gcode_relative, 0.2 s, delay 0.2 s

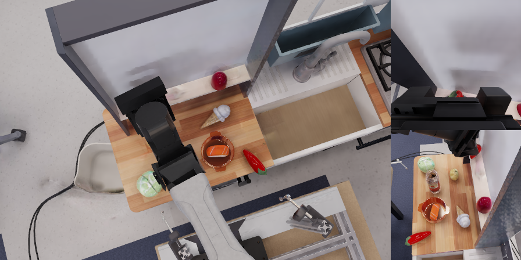R 396 77 159, 85 16 -50, 19 -98 0, 34. Camera 154 41 966, 19 -7 -98, -29 -96 1

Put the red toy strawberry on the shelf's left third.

G91 G1 X-0.5 Y0.3 Z0.5 A-0.1 B0.0 C-0.2 S56.3
